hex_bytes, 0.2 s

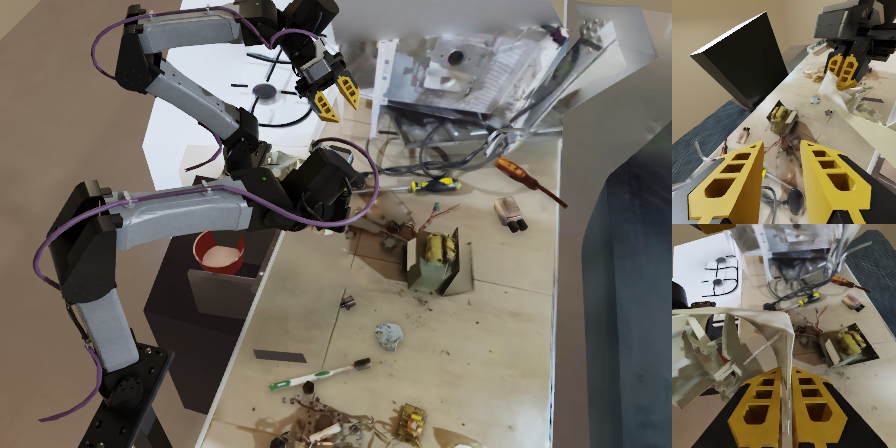R 3 817 731, 32 64 70, 92 -4 -38, 5. L 21 752 895, 56 38 -74, -83 34 -45, 32. Camera 1040, 1 77 64, 100 -1 0

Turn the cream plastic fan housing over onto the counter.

78C7D28B37D1710996FFF7F072D7828B56E76C1A6D
